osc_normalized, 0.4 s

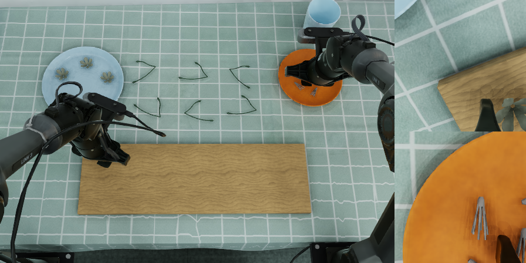R 418 -282 16, 28 -2 -96, -5 -100 0, 19. L 239 184 35, -1 1 -100, -45 -89 0, 33. Camera -2 10 847, 34 -3 -94, -3 -100 2

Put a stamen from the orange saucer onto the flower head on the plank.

[0.012, 0.001, 0.012, 0.002, -0.013, 0.000, 0.62, 0.005, -0.001, -0.031, 0.000, 0.000, 0.000, 0.57]
